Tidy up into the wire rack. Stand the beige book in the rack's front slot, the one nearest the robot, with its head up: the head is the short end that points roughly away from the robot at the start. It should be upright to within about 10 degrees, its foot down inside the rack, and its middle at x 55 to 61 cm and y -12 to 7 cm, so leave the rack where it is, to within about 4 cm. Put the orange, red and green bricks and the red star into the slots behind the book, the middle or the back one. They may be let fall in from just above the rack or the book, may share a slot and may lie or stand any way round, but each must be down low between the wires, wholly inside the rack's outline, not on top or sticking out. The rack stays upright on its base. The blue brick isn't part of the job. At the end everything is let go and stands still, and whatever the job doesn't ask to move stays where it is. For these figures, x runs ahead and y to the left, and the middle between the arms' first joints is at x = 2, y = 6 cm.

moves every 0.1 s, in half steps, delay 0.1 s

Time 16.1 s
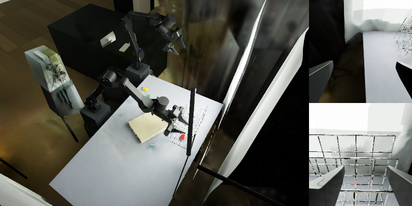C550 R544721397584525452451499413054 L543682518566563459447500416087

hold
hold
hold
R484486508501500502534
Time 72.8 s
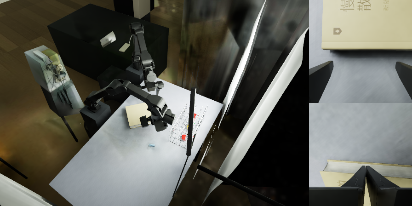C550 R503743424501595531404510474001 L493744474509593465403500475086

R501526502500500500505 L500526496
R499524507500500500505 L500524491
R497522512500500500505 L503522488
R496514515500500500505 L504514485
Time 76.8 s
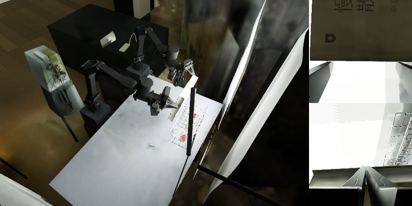C550 R529683405595526480476596513001 L551680442562518423484598510086

R521470508486490476505 L485480463485508478500
R517478512489490481505 L480482467490510483500
R516482515492490484505 L477486471493510486500
R512488521496490491505 L475492476497510493500
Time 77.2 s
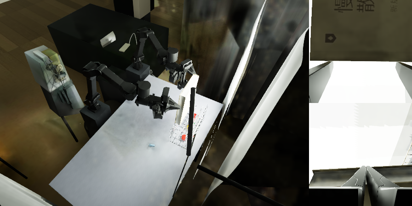C550 R531679401597510479491599505001 L553675438563502422499600502086

R510492526498492496505 L475498479498508496500
R509494529500492500505 L476498482500508500500
R508492527499490498505 L474500482500510500500
R509492529499490498505 L474498482500510500500
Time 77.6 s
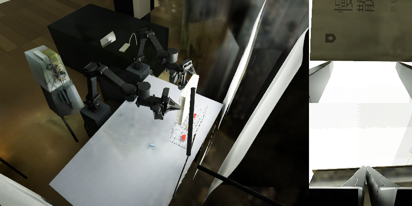C550 R532679400597508479493600504001 L553675438563500423501600501086

R507492528499490498505 L474500482500510500500
R507492530499490498505 L474498482498510501500
R509494529499490498505 L474502482500510500500
R508492527499492498505 L474500482500510500500
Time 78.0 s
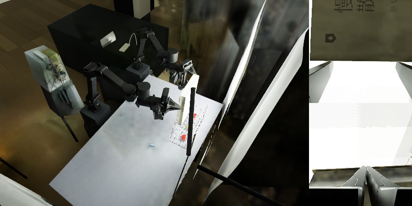C550 R532678400598508479493600504001 L553675438563500423501600501086

R508492527499492498505 L474498482500510500500
R509502529499490498505 L474508482499510498500
R509516529499490498505 L474520482500510500500
R508522527499490498505 L474528482500508500500
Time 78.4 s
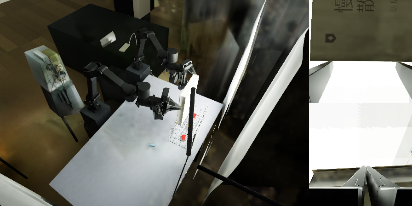C550 R532679400597508479493600504001 L553676438563500422501600501086

R508522527500490500505 L474528482500510500500
R510520526500492500505 L474526482500510500500
R509520529499492498505 L474524482500510500500
R509522529499490498505 L471526481500510500500
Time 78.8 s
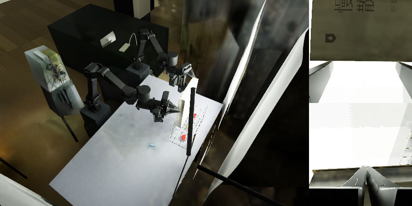C550 R532685400597508479493600504001 L553681438563500422501600501086

R509522529499490498505 L474526482500510500500
R510520526499490498505 L474526482500510500500
R509520529499490498505 L474524482497510499500
R509520529499490498505 L474524482497508499500
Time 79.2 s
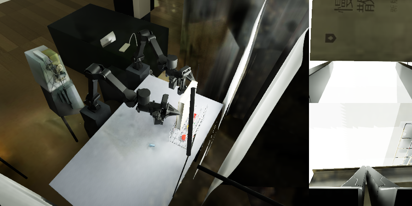C550 R531690400598508479493600504001 L553686438563500422501600501086

R508520527499492498505 L474524482499508498500
R510520526500492500505 L474526482500510500500
R511520528500490500505 L474524482500510500500
R508520527499490498505 L472524482500510500500
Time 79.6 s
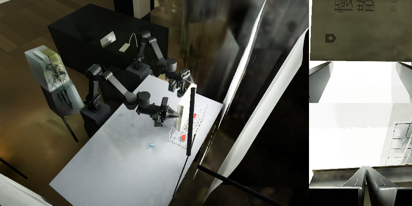C550 R531695400597508479493600504001 L553692438563500423501600501086

R508522527499490498505 L472526482500510500500
R508522527499490498505 L474524482499510498500
R510522526500492500505 L474524482499510498500
R510522526499492498505 L474524482500510500500
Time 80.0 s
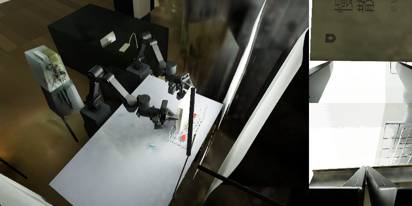C550 R531700400598508479493600504001 L553697438563500423501600500086

R510520526499490498505 L474524483500510500500
R508522527499490498505 L474524482500510500500
R508520527499492498505 L474524483500508500500
R509520529500492500505 L476522482499508498500
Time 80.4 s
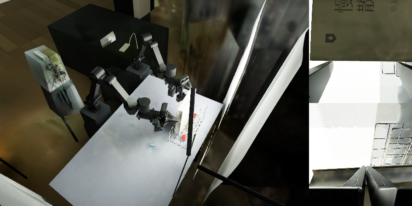C550 R531706400598508479493600504001 L553702438563500422501600501086

R511518528500490500505 L474520482499510498500
R510512526499490498505 L474514482500510500500
R510508526499490498505 L474510482500510500500
R507504519500494500505 L481508487500506500500
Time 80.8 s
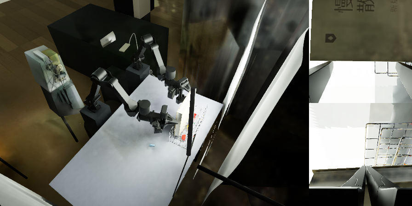C550 R531710401598508479493600504001 L553706438563500423501600501086

R502504510500496500505 L490512494501504502500
R500506504500498500505 L494510496501502502500
R499504498501500502505 L497508499501502502500
R497504493501502502505 L502508504503500501500
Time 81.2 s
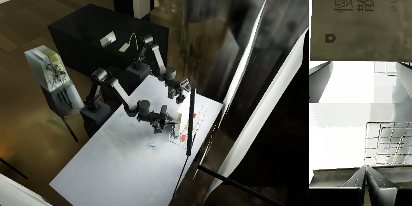C550 R531710401598507480493600504001 L553707438563499422501600500086

R495502489500502500505 L506506508
R490498485500500500505 L504502514
R487490482500500500505 L504496518
R476480487500500500505 L497482526
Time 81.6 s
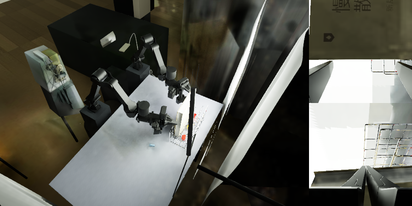C550 R530710399598508480493600504001 L553708440562501421500600501086

R467476496498500501505 L488476530
R452466507498500501540 L469466537
R441458515500500500540 L456456543
R431452524500500500540 L444452546
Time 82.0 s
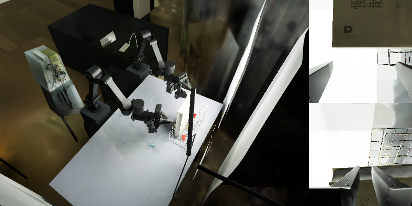C550 R522704399598508480492600504026 L549702446562501421500600501086

R427448528500500500540 L436450548
R437458525500500500535 L445458542
R449464522500500500517 L454466533
R472482511 L477482517
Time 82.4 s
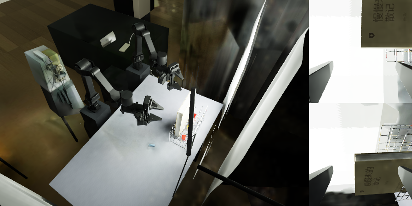C550 R509694404598508480493600504086 L538692454561500421501600501086

R491494504 L492494506
hold
hold
hold
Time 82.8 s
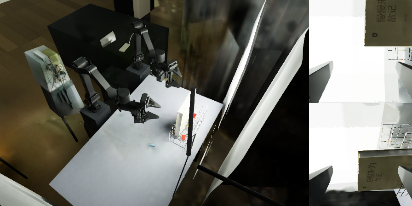C550 R507693405598508480493600504086 L536690456562500421501600501086

hold
hold
hold
hold
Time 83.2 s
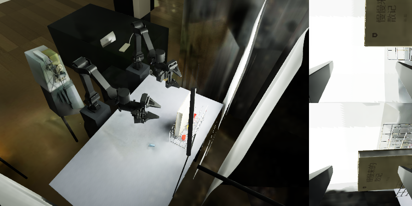C550 R507693405598508480493600504086 L536690456562500421501600501086

hold
hold
hold
hold
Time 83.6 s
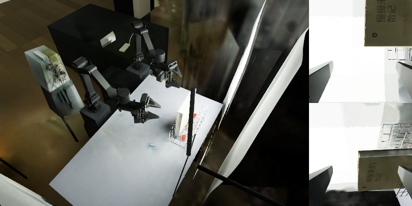C550 R507693405598508480493600504086 L536690456562500421501600501086

hold
hold
hold
hold
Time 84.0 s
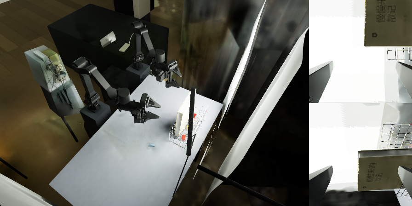C550 R507693405598508480493600504086 L536690456562500421501600501086

done
